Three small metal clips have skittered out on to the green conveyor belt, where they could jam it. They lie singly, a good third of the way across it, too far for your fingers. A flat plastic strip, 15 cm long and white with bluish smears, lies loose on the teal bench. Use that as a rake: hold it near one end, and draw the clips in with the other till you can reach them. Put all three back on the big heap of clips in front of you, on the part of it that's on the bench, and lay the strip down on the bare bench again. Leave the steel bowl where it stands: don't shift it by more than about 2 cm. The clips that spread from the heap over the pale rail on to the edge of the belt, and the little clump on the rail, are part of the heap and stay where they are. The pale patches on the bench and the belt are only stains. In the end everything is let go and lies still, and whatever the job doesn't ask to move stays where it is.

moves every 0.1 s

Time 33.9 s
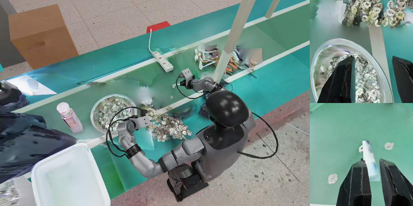C557 R541735443462566565586499552013e596705390 L477721367523576561526555421036e490695301

R505500490497499498490
R505500490497500498490
R505500490496500498490
R505500490496499499490
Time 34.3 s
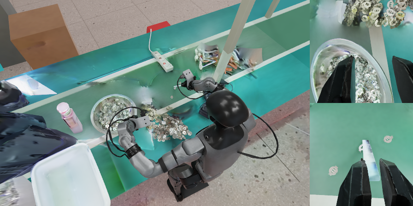C557 R543735440463568563586499551013e598706390 L477721367523576561526555421036e490695301

R505500490496499498490
R505500490497499498490
R505501490497499498490
R505501490497499498490
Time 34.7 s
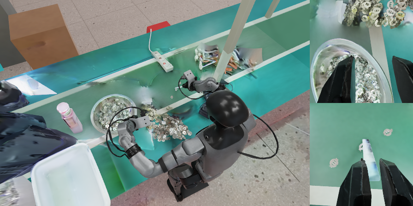C557 R545734437464570561586499552013e599707389 L477721367523576561526555421036e490695301

R505501489497499499490
R506501488
R506501488
R506501488
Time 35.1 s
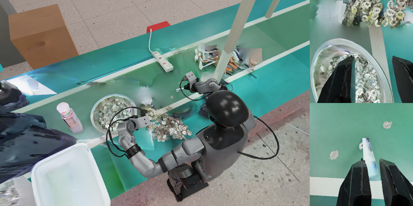C557 R547735434464571560586499551013e601708388 L477721367523576561526555421036e490695301

R506501488
R506501488
R505501488
R505501488
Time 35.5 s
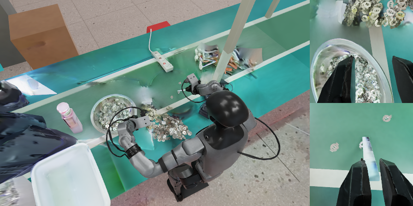C557 R549735430464571560586499551013e604710387 L477721367523576561526555421036e490695301

R506501488
R506501488
R505500489
R505500490e501508494
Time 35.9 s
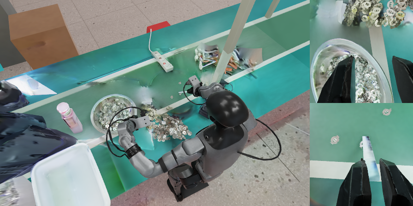C557 R551735427464571560586499552013e606712385 L477721367523576561526555421036e490695301

R504500491e499508494
R504501493
R503501495
R501501495
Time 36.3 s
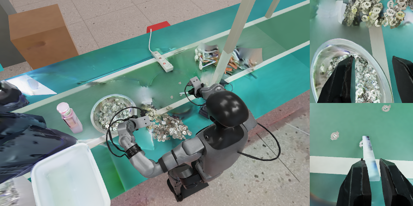C557 R552735425464571561586499551013e607714383 L477721367523576561526555421036e490695301

R501495495502499501490
R500489495504499503490
R506488503507502505490
R512491511509505506490
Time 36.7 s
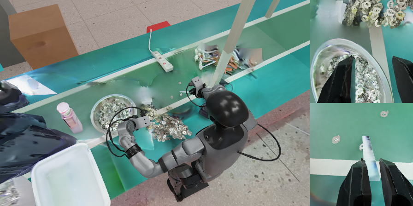C557 R554732425463566565587500550013e608715382 L477721367523576561526555421036e490695301

R515495522507508504490e506504495
R514495530505509502490
R509499521501506500490
R505501509
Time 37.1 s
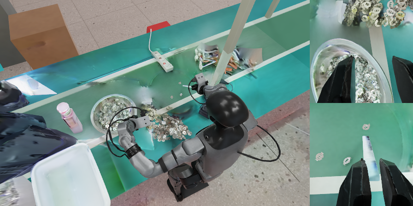C557 R558731433467562571591500542013e609715381 L477721367523576561526555421036e490695301

R502501502
hold
hold
hold
hold
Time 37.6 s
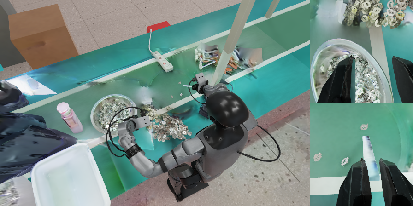C557 R558731433467562571591500542013e609715382 L477721367523576561526555421036e490695301

hold
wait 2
R495499510
R491497520500498500490
R487501538500497499490
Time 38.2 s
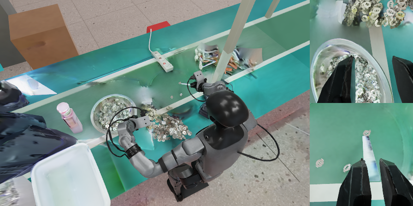C557 R555730438465562570589500545013e607712385 L477721367523576561526555421036e490695301

R484508549499497499490
R487514546499499498490
R492518538499500498490
R497518520
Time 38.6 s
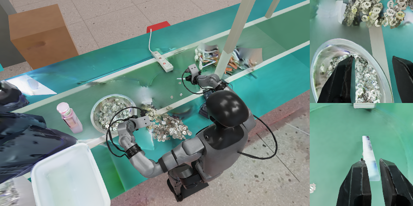C557 R550733452463563568588500547013e600705390 L477721367523576561526555421036e490695301

R501514509
R501509500
R500506498
R500504496
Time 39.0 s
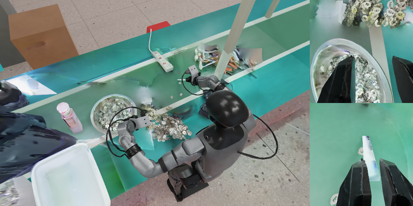C557 R551737452464563568588500547013e599706390 L477721367523576561526555421036e490695301

R500503495
R501502494
R502501493499499499490
R503499492
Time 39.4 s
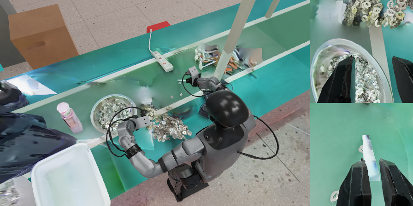C557 R552738451464563569588498548013e601707389 L477721367523576561526555421036e490695301

R504499491497500499490
R504499490497500499490
R504499490497500499490
R504499490
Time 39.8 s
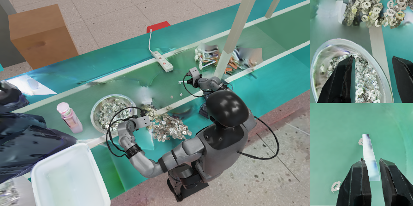C557 R553737448465565567588498547013e602708389 L477721367523576561526555421036e490695301

R504499491497500499490
R504499491497500499490
R504499491497500499490
R504499490497500499490
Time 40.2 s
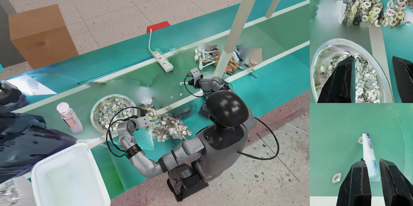C557 R555737445466568566588498547013e604708388 L477721367523576561526555421036e490695301

R504499490497500499490
R504499490497500499490
R504499491497500499490
R504499491497500499490
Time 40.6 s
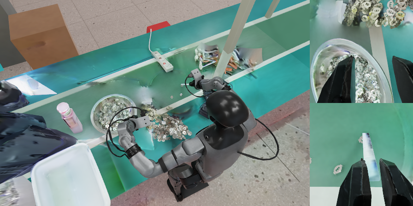C557 R556737442467570563588498547013e605709388 L477721367523576561526555421036e490695301

R505500491497500500490
R505500490497500500490
R505499490497500499490
R504499490497500499490
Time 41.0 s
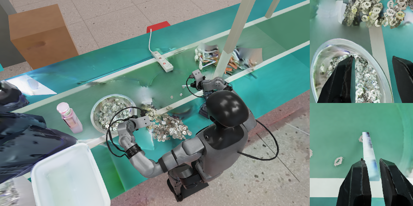C557 R558736439468572562588499547013e606709387 L477721367523576561526555421036e490695301

R504499491497500499490
R504499491497500499490
R505499491497499499490
R505500490
